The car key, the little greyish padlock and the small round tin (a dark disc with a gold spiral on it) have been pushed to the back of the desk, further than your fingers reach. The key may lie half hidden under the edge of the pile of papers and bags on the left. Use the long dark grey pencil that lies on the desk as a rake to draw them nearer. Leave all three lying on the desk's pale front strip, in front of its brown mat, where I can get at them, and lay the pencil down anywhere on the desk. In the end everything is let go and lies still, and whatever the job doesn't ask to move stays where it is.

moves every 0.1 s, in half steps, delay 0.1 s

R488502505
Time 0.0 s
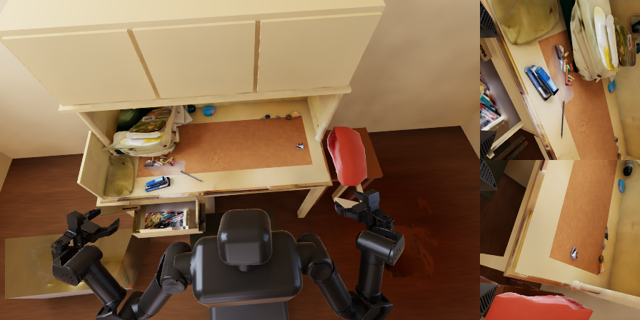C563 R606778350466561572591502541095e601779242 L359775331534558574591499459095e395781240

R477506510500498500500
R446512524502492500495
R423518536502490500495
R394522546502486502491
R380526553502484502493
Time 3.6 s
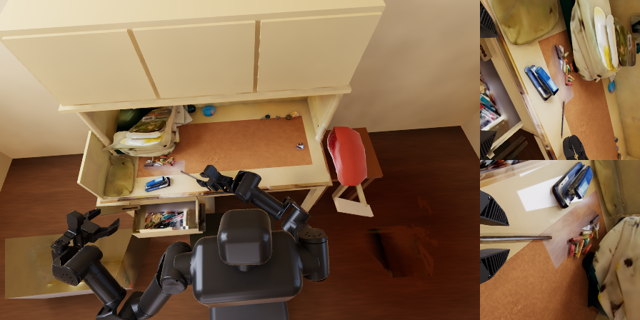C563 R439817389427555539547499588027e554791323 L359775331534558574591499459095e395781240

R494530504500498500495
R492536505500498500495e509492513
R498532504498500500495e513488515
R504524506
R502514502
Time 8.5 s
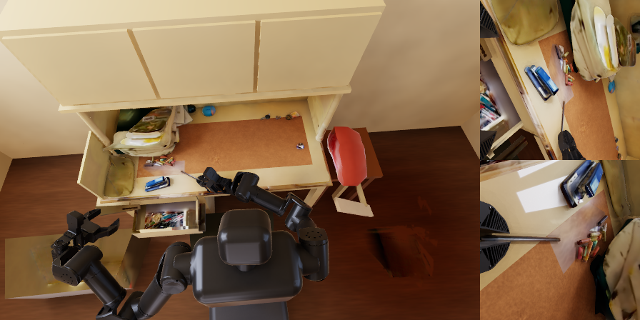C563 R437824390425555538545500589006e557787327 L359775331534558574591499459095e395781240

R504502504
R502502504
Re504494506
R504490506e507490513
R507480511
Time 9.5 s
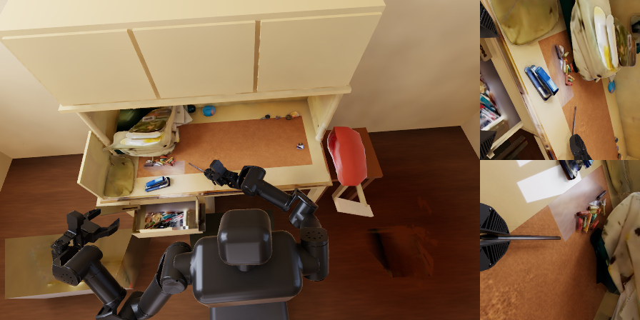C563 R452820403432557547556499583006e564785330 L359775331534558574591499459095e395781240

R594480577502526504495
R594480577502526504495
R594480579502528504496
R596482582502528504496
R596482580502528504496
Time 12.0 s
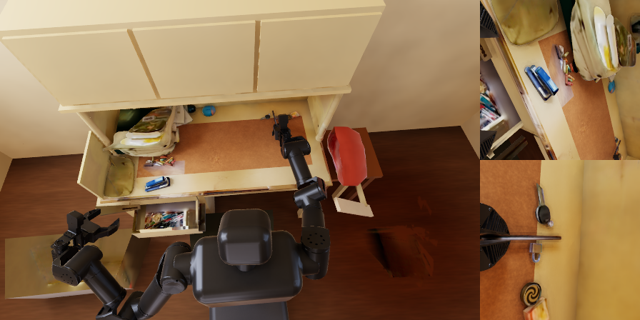C563 R547822476489558581599499514006e566766344 L359775331534558574591499459095e395781240

R489486507
R496492504
R498494502
hold
hold
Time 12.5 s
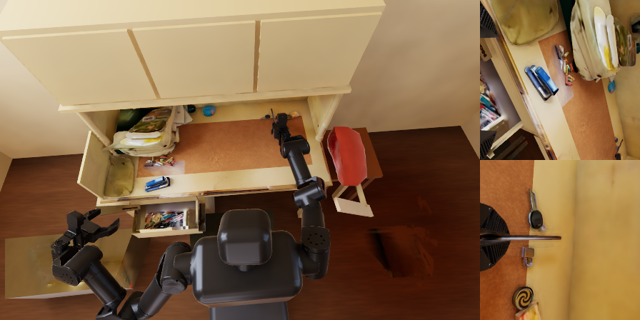C563 R546820477488556582599499515006e566765344 L359775331534558574591499459095e395781240

hold
R502510500
R504518498498498500496
R502522498
R500518500500496498496
R490512499
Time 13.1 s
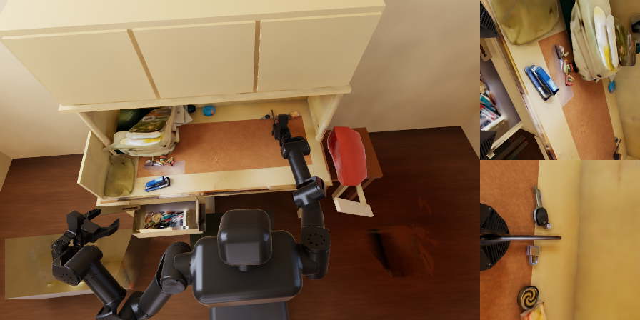C563 R546824477487557581599500516006e565765345 L359775331534558574591499459095e395781240

R486504499
R472500498500494500496
R464500497500488500496
R458498497500486498496
R456498495500486498496
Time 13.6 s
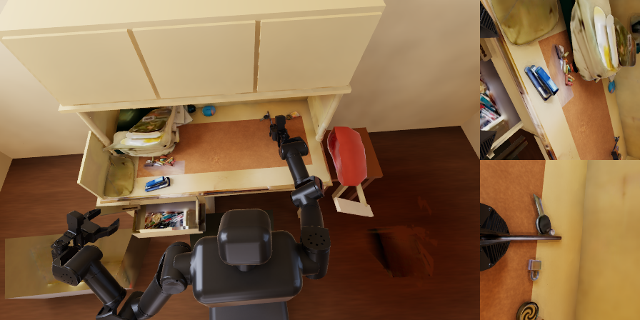C563 R540824476482557580597500522006e563765345 L359775331534558574591499459095e395781240

R450498492500482500496
R445500490500480500496
R441498487500478498496
R437500483500476498496
R437500481500476498496
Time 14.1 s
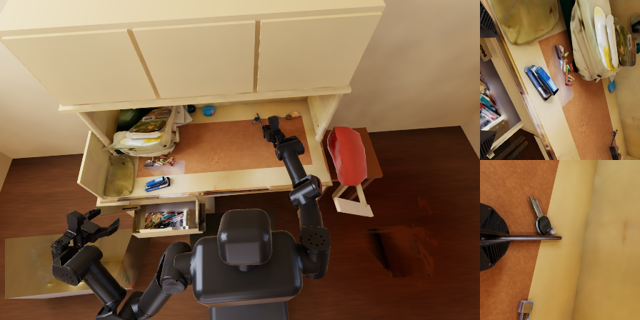C563 R527825473468557575592500539006e561764346 L359775331534558574591499459095e395781240

R437498481500476498496
R437498479500476498496
R440500477500476498496
R440500475500474498496
R440498473500474498496
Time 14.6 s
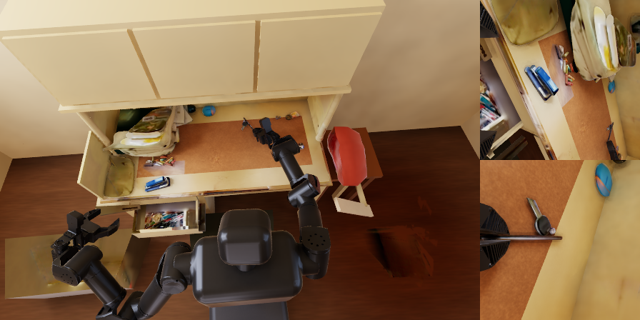C563 R511824467452558566581500558006e559764346 L359775331534558574591499459095e395781240

R444498470500476498496
R444500468500476498496
R449504464500474498496e502494502
R451504462498474498496e502494502
R457502463500474496496
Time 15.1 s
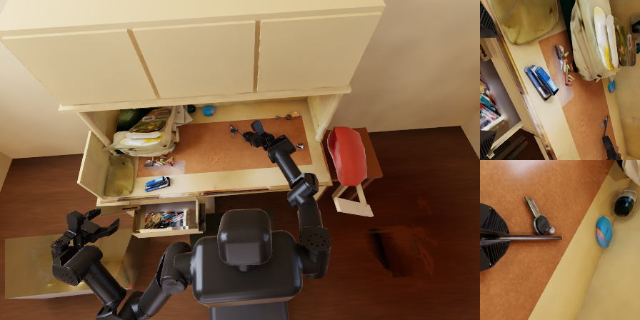C563 R497824458439559553566500575006e559764346 L359775331534558574591499459095e395781240

R453500458500474498496
R454502452500474498496
R460504451500476498496
R462506449500476498496
R464506445500474498496
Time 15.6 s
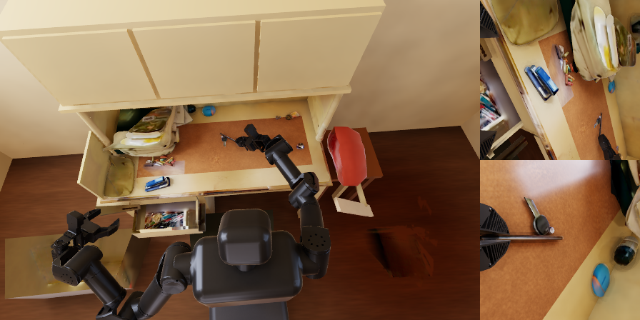C563 R486824447429559539548500588006e560765345 L359775331534558574591499459095e395781240

R468504443500474498496
R470504444500474500496
R472504442500474500496
R477508440500474498496
R479506438500474498496
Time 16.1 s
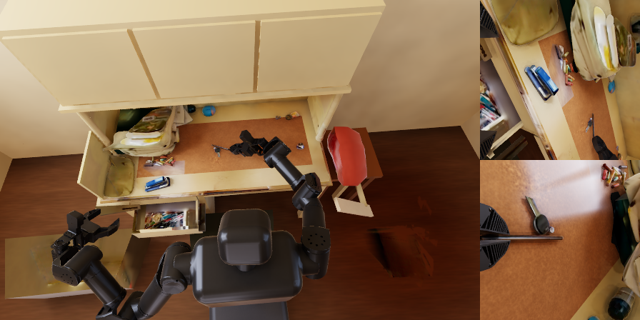C563 R479824432422559521527500596006e564767344 L359775331534558574591499459095e395781240

R481506436500474498496
R485506437500476498496
R485506435500476498496
R489504433500474498496
R491504433500474498496
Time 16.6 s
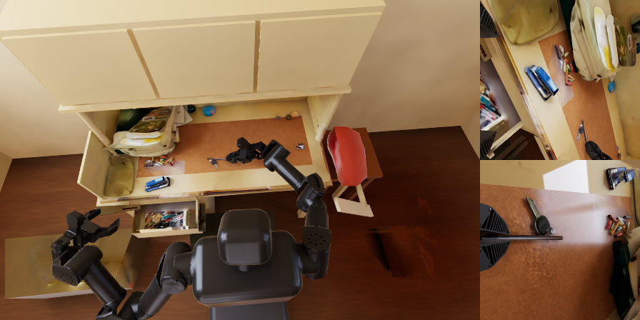C563 R474824416420560504504500600006e570768342 L359775331534558574591499459095e395781240

R497506434500480498496
R500506428500486498496
R501506432500492498496
R501504438
R500504454
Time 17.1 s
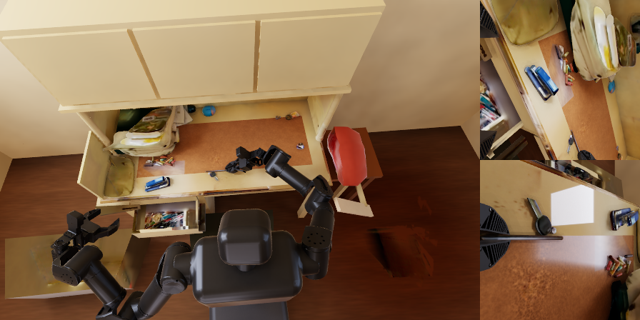C563 R474824401421561496494499600006e577770339 L359775331534558574591499459095e395781240

R500504468
R499504484
R501504492
R500504496
R500504496
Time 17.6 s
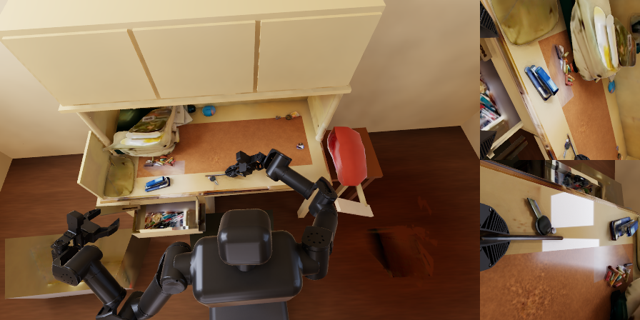C563 R474824397421561495494499600006e581770337 L359775331534558574591499459095e395781240

R500506496
R500506496
R500504498
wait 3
R502490506
R501478512
R517466535500508500496
R534458555502518502496
R567468573502532500496
R586482579502542500496
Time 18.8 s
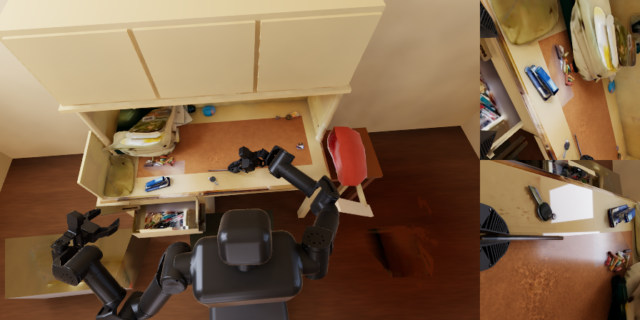C563 R482819406421561505506500600006e584769336 L359775331534558574591499459095e395781240

R600492582502548502496e543514467
R604494582502550502496e535518467
R606492584502550502496
R606488584500550502496
R606490584500550502496
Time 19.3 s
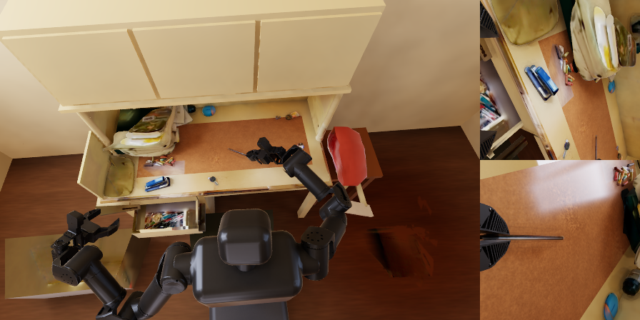C563 R509819428431561539549500587006e592771331 L359775331534558574591499459095e395781240

R608492585502550500496
R610494585502550500496
R608492585500552502496e480518500
R606492584500552502496e467518508
R604492584502550504496
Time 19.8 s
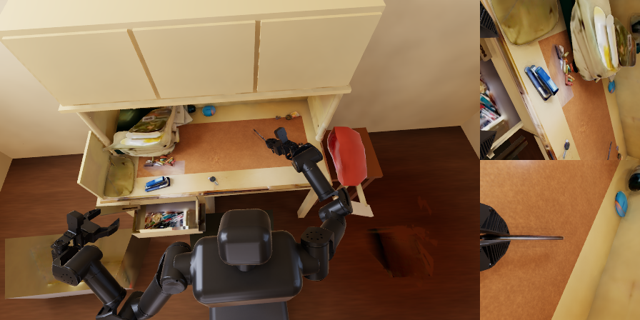C563 R536819449456561566583499556006e590772331 L359775331534558574591499459095e395781240

R603496590502544502496
R597498594502540502496
R580496586502530502496
R569500573500524502496
R546496554500516500496
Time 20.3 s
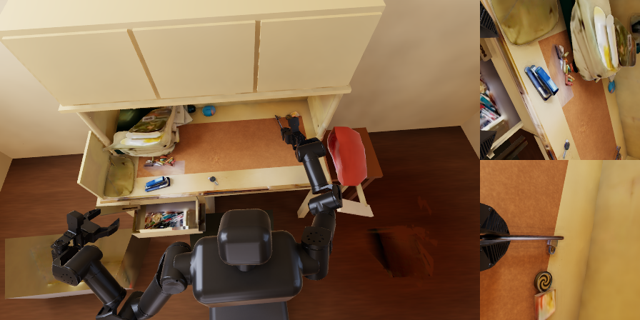C563 R560821470478561576596499528006e581769338 L359775331534558574591499459095e395781240

R525496534500508500496
R511494517
R503492508
R498492506
R498490506
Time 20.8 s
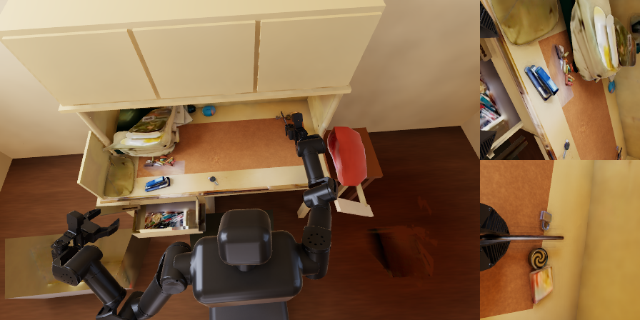C563 R563821474481561577597499524006e576763344 L359775331534558574591499459095e395781240

R498490504
R498490504
R500494504
R502496502
hold
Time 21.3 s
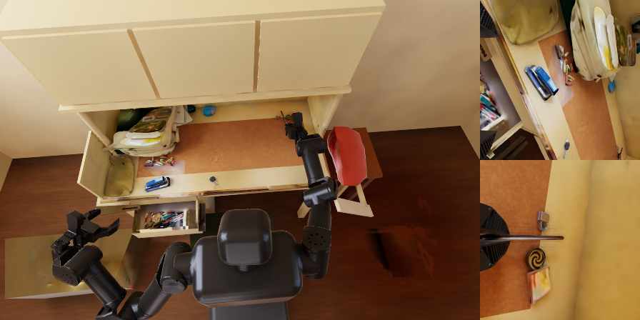C563 R563820474481561577597499524006e575763344 L359775331534558574591499459095e395781240

hold
hold
hold
R500510498
R500518498
R498526498
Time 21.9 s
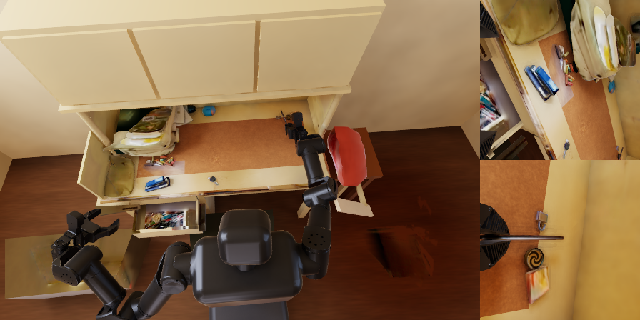C563 R563821474481560577597499524006e575763344 L359775331534558574591499459095e395781240

R498528498
R492516497
R484502499
R472500496500494500496
R465502491500488502496
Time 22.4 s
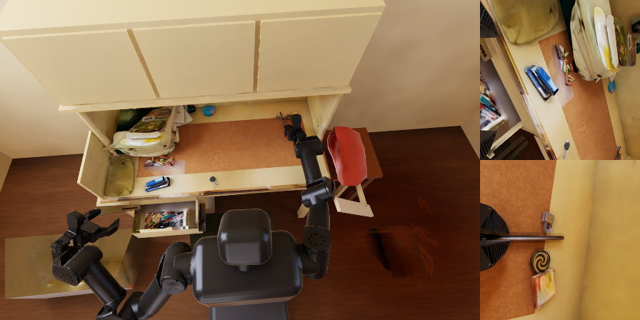C563 R560824474480561577597499525006e573764344 L359775331534558574591499459095e395781240

R461504489500486500496
R463504489500484498496
R455504487500482498496
R453502486500480500496
R445502482500478500496
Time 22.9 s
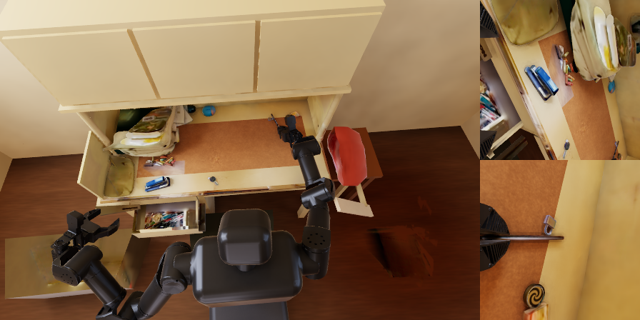C563 R549824471468560573592500540006e574765343 L359775331534558574591499459095e395781240

R445502480500476498496
R444502476500474498496
R448502474500476498496
R448502472500476498496
R448504470500474498496
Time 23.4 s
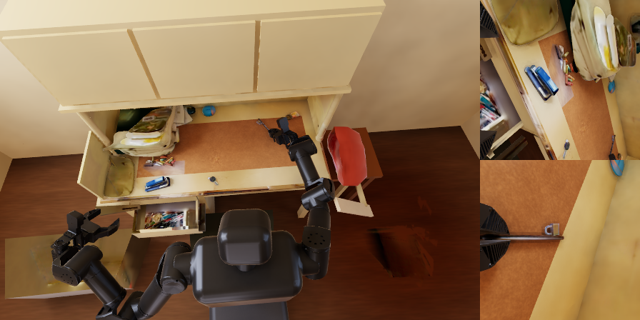C563 R534824465454561565581500559006e574766342 L359775331534558574591499459095e395781240

R450504466498474498496
R453504464498476498496
R453502462500476500496
R455504458500474500496
R457506457500474498496
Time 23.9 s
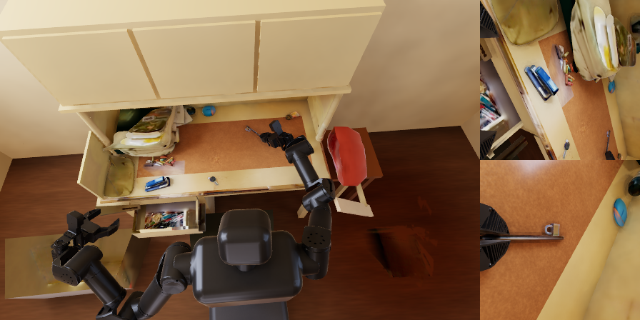C563 R522824455440561552566500575006e575767341 L359775331534558574591499459095e395781240

R457504457500474498496
R459504453500474498496
R464504451500476498496
R466504447500474498496
R466504445500474500496
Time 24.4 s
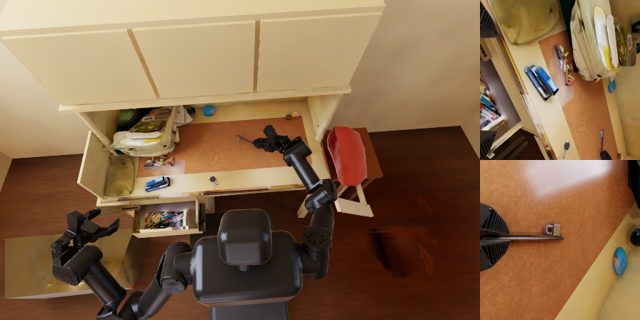C563 R511824443430562537547500588006e578769339 L359775331534558574591499459095e395781240

R470504446500476500496e509516487
R472506442500474498496e509516485
R474502442500474500496
R480502442500476500496
R483504438500476498496
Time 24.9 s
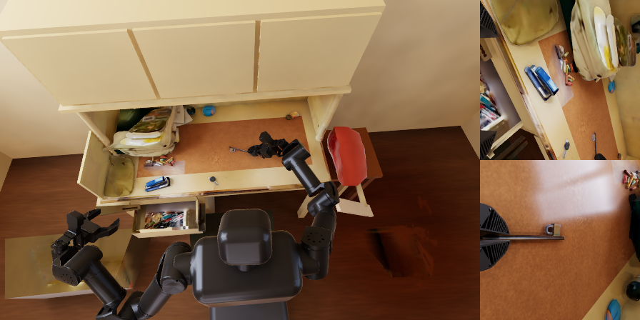C563 R504824429424561521526500597006e581771337 L359775331534558574591499459095e395781240

R483506436500474498496
R487504437500474498496
R491506437500474498496
R493504437500474500496
R495504435498476500496
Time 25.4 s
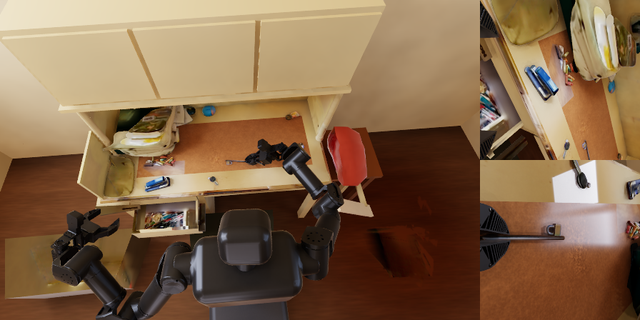C563 R501824413421562503503499600006e586772333 L359775331534558574591499459095e395781240

R499506432498482498496
R500504428500486498496
R501504430500492500496e535520461
R503504436e531520458
R504502454
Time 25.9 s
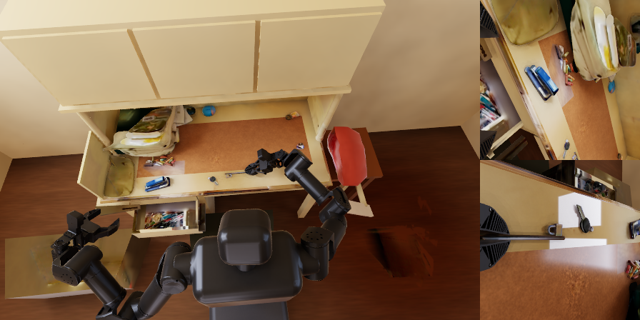C563 R501824397422562495494499600006e593774328 L359775331534558574591499459095e395781240

R502500472
R499500486
R500502494
hold
hold
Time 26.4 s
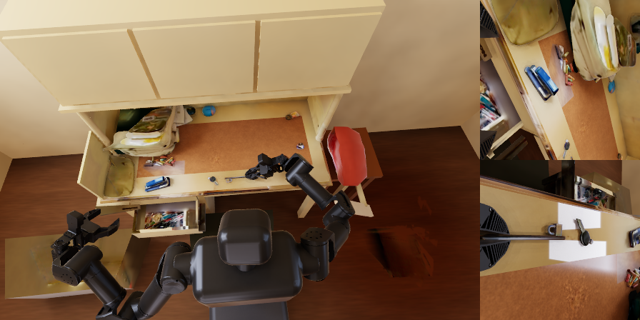C563 R501824394422562495493499600006e596775325 L359775331534558574591499459095e395781240

R502490506
R501478512
R517466533500510500496
R532462549500520500496
R563476563502538500496
R583488571502550500496
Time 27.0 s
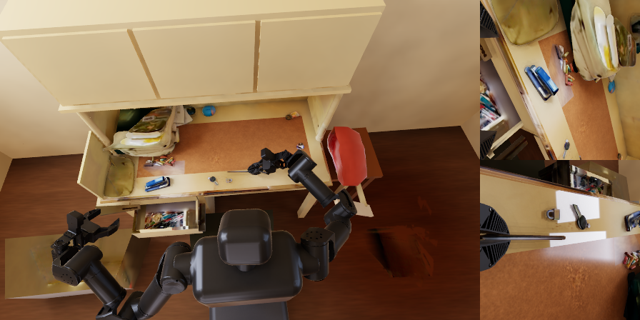C563 R508818404422562508509499600006e598773324 L359775331534558574591499459095e395781240

R601502572498556498496
R601500574500558500496
R604498576500560500496e506522468
R606500576500560500496e492530475
R602496578502560502496
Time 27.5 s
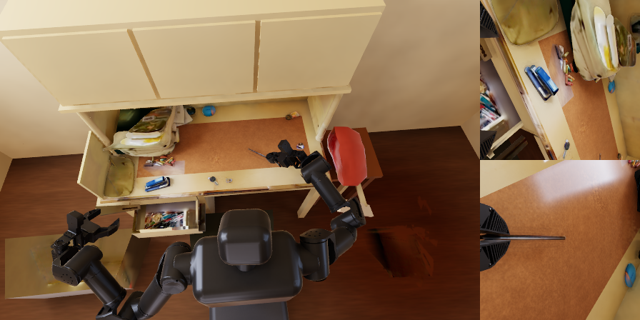C563 R535818424438563547559498581006e602775318 L359775331534558574591499459095e395781240

R602496578500560502496
R604498578500560502496
R602498578500560502496
R598502582500554504496
R592502587500546504496
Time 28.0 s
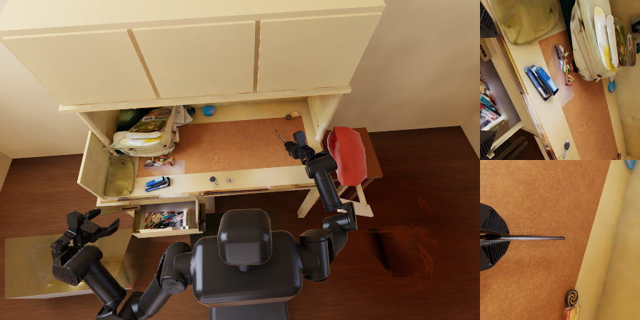C563 R562819445470563572592499539006e595780320 L359775331534558574591499459095e395781240

R580506580500536502496
R561504573502526500496e456480551
R540504549500516500496
R522502532500510502496
R513498517
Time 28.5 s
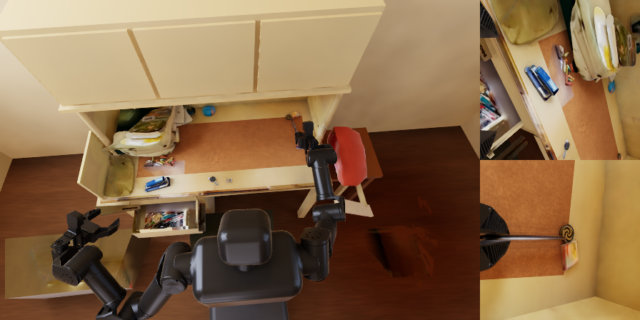C563 R578820460486563577598499518006e586777329 L359775331534558574591499459095e395781240

R500498506
R498498502
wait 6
R500504500
R500510500
R498522498
